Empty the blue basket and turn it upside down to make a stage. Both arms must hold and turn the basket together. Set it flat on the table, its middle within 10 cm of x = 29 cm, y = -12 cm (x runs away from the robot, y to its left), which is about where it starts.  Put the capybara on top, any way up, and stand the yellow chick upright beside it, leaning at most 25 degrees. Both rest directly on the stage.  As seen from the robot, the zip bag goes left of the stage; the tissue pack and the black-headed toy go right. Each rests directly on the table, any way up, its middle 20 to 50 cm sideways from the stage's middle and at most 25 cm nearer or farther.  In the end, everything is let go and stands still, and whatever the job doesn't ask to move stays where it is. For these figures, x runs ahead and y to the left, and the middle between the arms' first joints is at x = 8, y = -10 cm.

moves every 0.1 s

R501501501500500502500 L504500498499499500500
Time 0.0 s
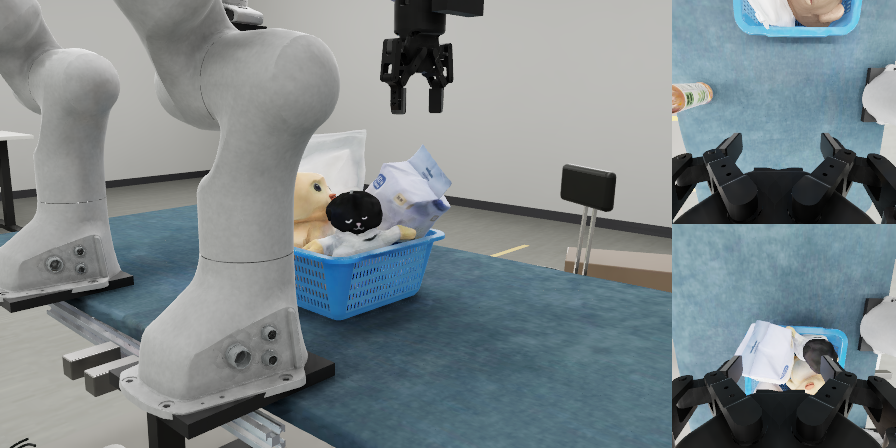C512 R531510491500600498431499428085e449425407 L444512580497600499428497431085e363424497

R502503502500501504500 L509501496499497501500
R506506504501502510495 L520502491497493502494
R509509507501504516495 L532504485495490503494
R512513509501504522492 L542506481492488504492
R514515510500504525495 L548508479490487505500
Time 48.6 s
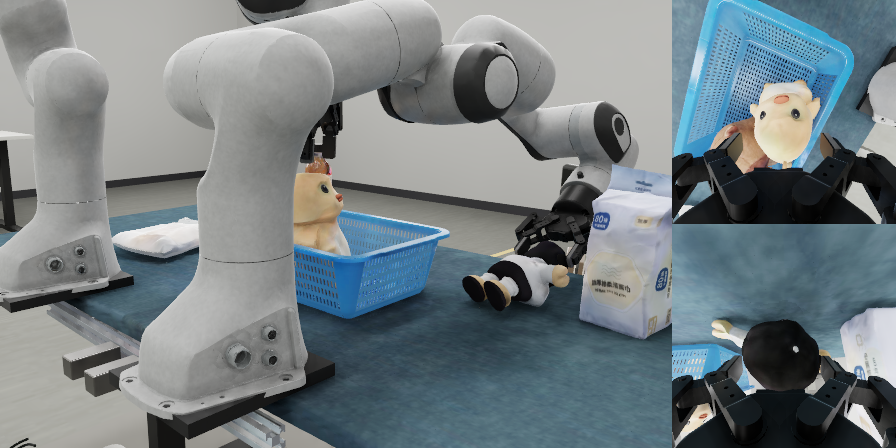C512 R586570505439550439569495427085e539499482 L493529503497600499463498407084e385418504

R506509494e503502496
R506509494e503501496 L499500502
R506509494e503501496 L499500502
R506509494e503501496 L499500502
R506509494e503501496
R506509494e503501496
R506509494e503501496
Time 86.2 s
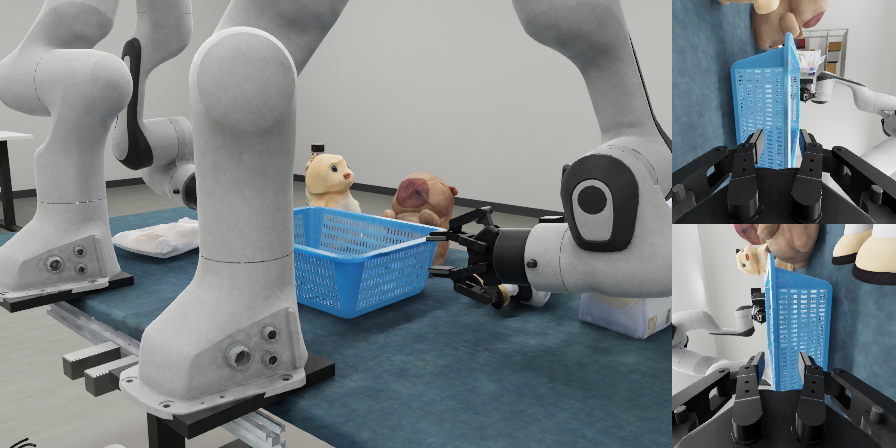C512 R537559478428515568509599488038e533442440 L459559553572514432510401490040e406433567

R501496497503500499500
R501496497503500499500
R501496497
R501496497
R501496497
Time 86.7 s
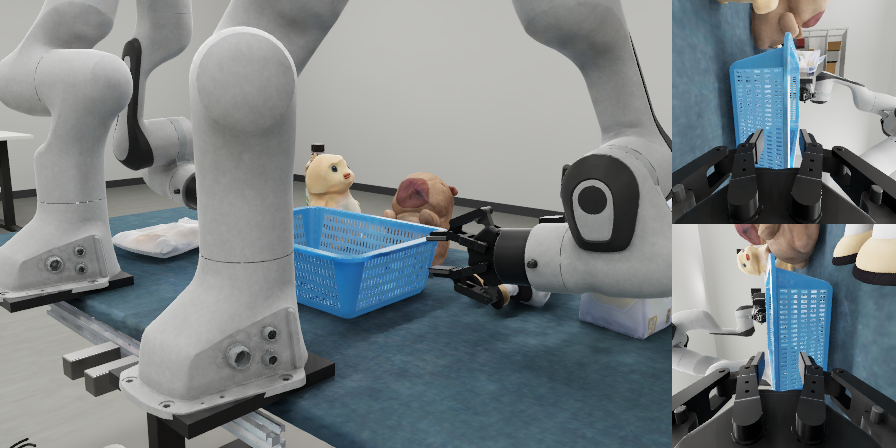C512 R537559478428515568509599488038e533442440 L459559553572514432510401490040e406434567

R498496500 L501499497
R495496503 L504499495
R488497509 L510499489
R483497514 L514499485
R483497513 L514500487
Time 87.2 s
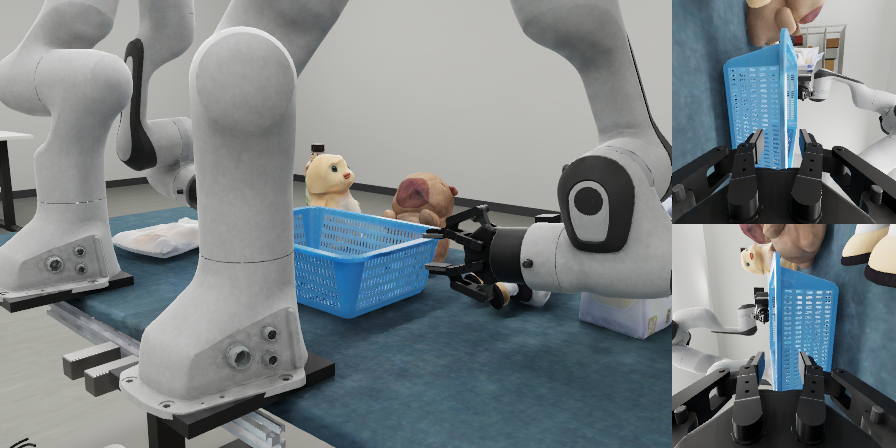C512 R535559480428512568508599491038e533442440 L461558551571512431508401491040e407434567

R483498513500501499493 L514502486500499501492
R484499512499501498493 L513503487501499502492
R484500512498501498495 L512505487501499502495
R485500511498501497500 L511505488502499502500
R487500509498500497500 L508506490502498503500
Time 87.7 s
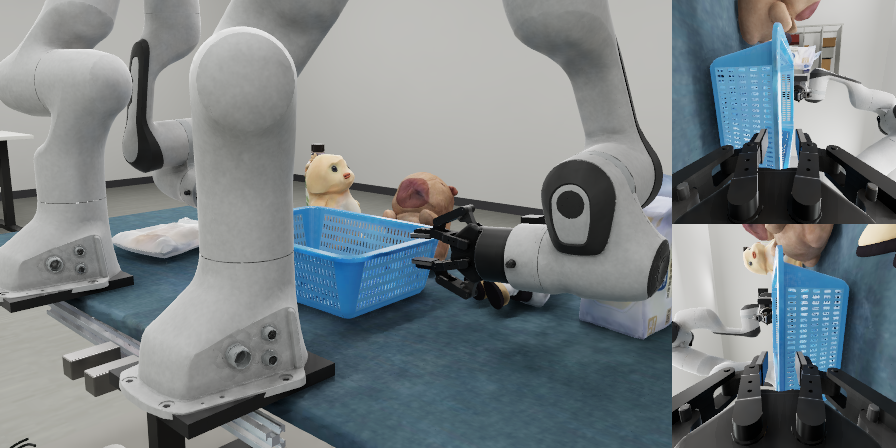C512 R531559483428510569506599492031e533442441 L465557547571510430507401492032e408434567

R488500508498500497500 L507507491502498503500
R488500508498500497500 L507508490503498503500
R488501508498501496500 L507509490503499503500
R488501507498501496500 L506509491503499503500
R489500505497500496500 L505509492503499504500
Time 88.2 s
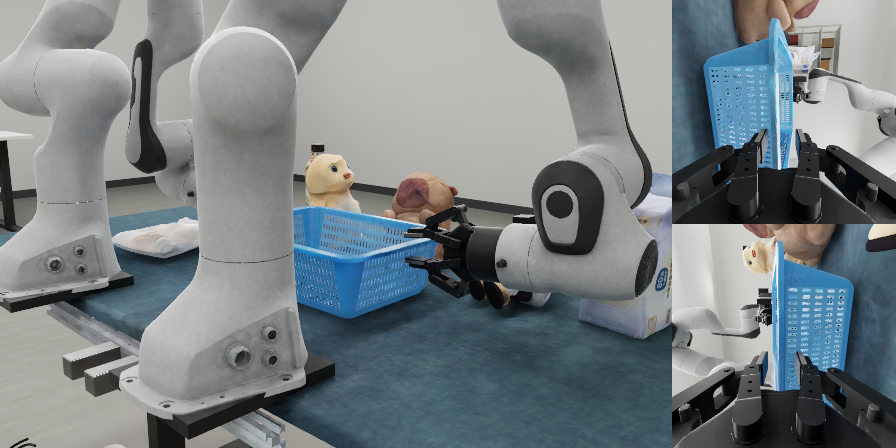C512 R529559486428510569507600493031e533441441 L467557545571510430506400493032e409434566

R491500504497500497500 L504508494503499504500
R493499503497500497500 L502508495503499504500
R494500503498501497469 L502508496503499503468
R494500502498501497469 L502508496503498503468
R494500502498500497471 L502507496503498503472
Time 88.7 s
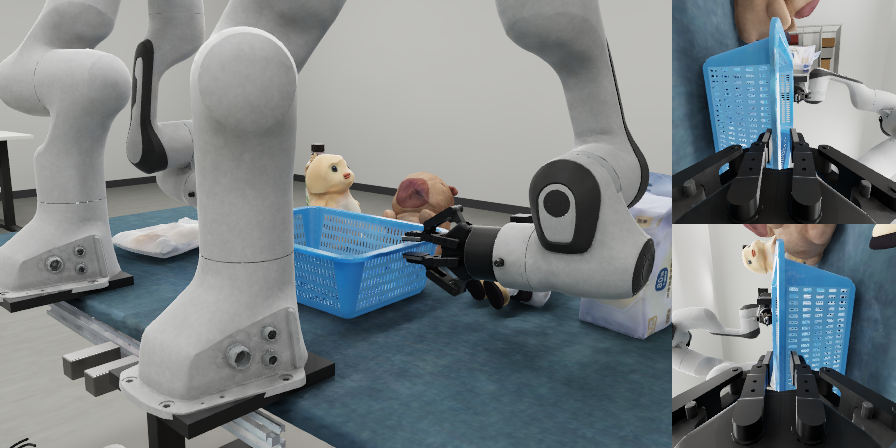C512 R529559486428510569507599493016e532441442 L468557545571510430506401492015e410434566

R494500502497500497480 L501507496503499504481
R494500502497500497488 L501507496503499503490
R494500502497500497492 L501507496503499503492
R494500502497500497492 L501507496503499503492
R494500502497500497492 L501506496503499503492
R494500502497500497492 L501506496503499503492
R494500502497500498492 L502506496503499503492
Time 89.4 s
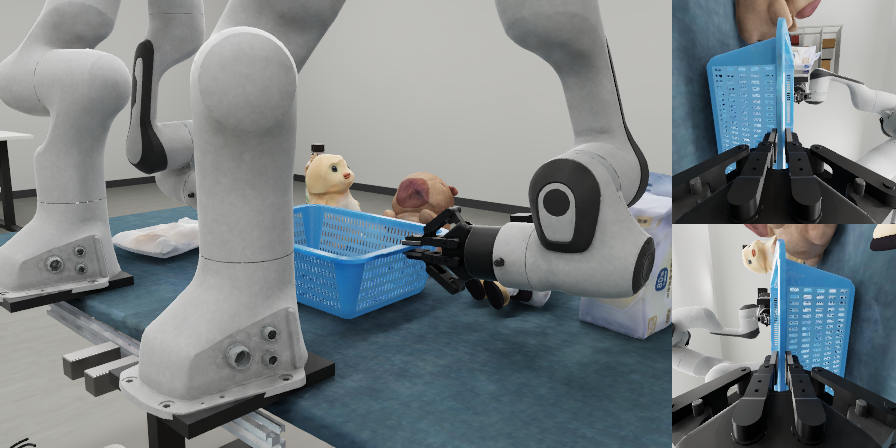C512 R529559486428511569508599493008e532441442 L468558545571510430507401492008e410434566

R494500502497500498492 L502506496503499503492
R494500502 L502505496503499503492
R494500502 L502505496502499503492
R494501502 L502504496502499503491
R495501502 L502504496502499503491
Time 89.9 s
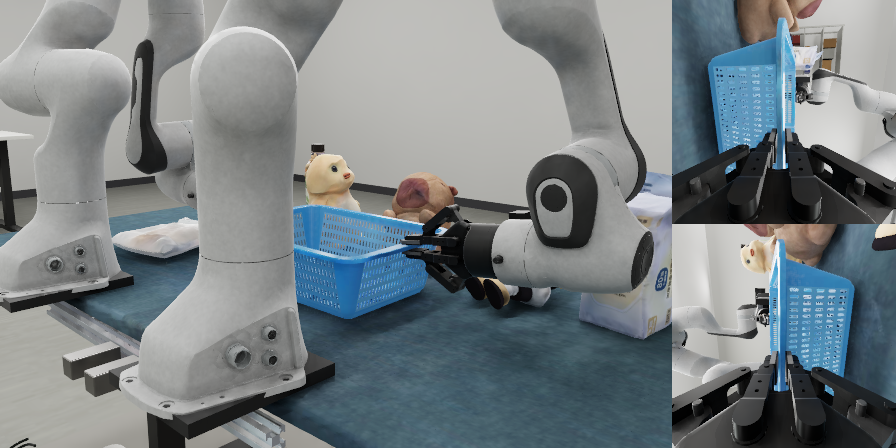C512 R528559486429512569509599492008e531440441 L468558545571511431507401492009e410434566

R495501502 L502504496502499503491
R495501502 L502504496502499503491
R495501502 L502504496502499503491
R495501502 L502503496502499502491
R494500502 L502503496
R494500502 L502503496
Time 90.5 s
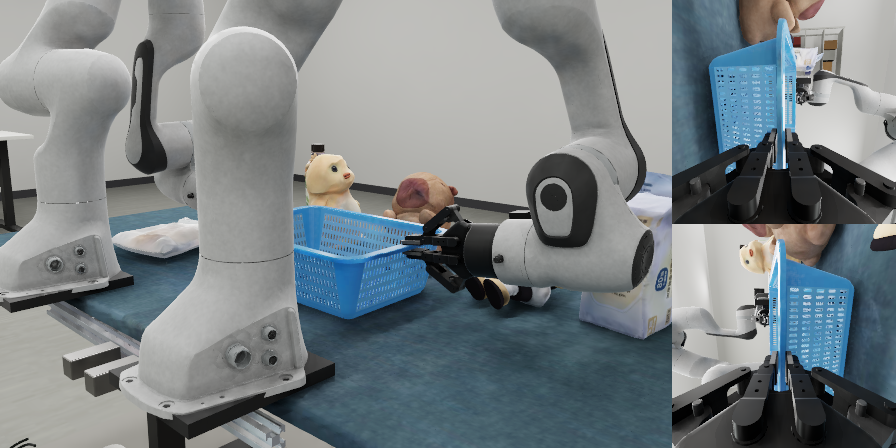C512 R529559486429513569509599491008e530439441 L468558545572511431508401492009e410434566

R494500502 L502503496
R492496502 L500498496
R490492502 L498494496
R485480502 L493482496
R481469502 L488471496
R477460502 L485461496
R474454501 L482453496500502502491
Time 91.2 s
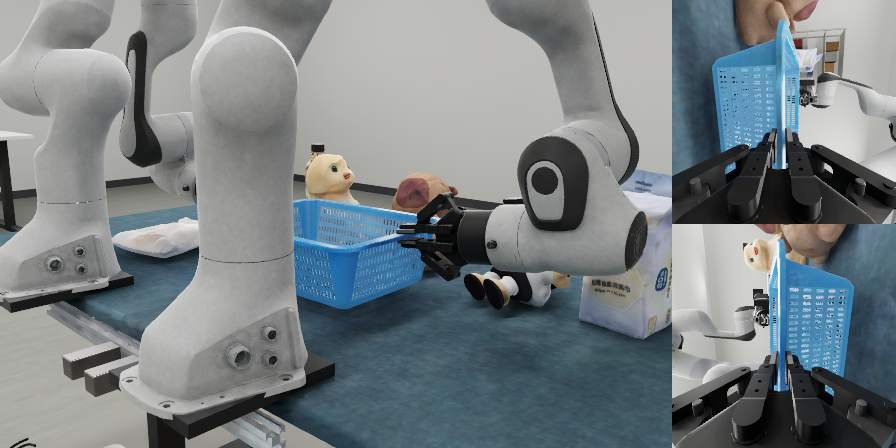C512 R526553486429514569511599491008e525435440 L465554545573514433509401489009e407430561

R476458500 L484455495
R479463499500500502492 L486461493
R483474499495500507492 L489471492494501505491
R486483499491501512492 L492480492489500509491
R488488500483502520492 L494485492480498517491
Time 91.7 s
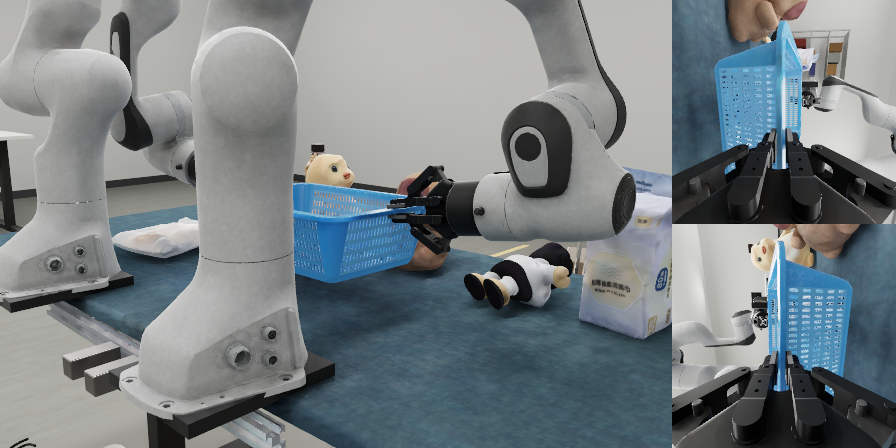C512 R523545486431516570507599484008e515427438 L463546546572516432515401493009e400423551

R489491500478503527491 L495488493474497523491
R489492501472504533491 L496489493468496529491
R490492501468505537491 L496489493464495532491
R490492501466505539491 L496489493461495535491
R491492502465506540491 L496489492460495536491
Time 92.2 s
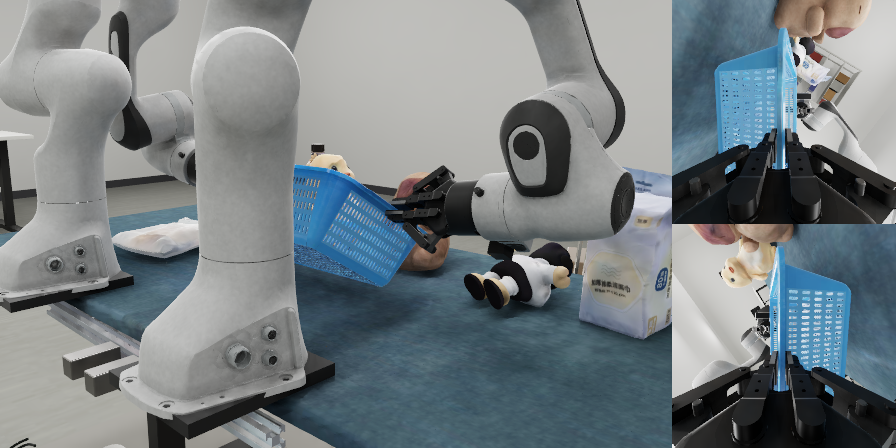C512 R522545485431516570468581450008e515427439 L462546546572516433548419533009e400423551

R491492502464506540492 L496489492460495536491
R492492502464506541492 L497489492460495536491
R492492502464506541492 L497489491459495536492
R493492503464506541492 L497489491459495536492
R493492503464506541492 L497489491459495536493
